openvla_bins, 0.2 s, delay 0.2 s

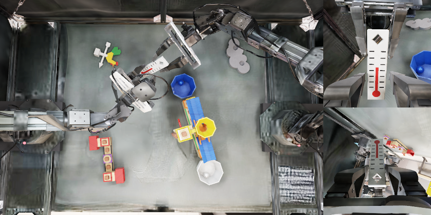R -10 -133 676, -79 50 36, 61 73 32, 32. L -43 -113 694, 49 -68 54, 63 71 31, 37. Camera 864, 1 -10 -100

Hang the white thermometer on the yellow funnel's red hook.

128 127 129 128 128 128 77 128 129 128 128 128 128 233
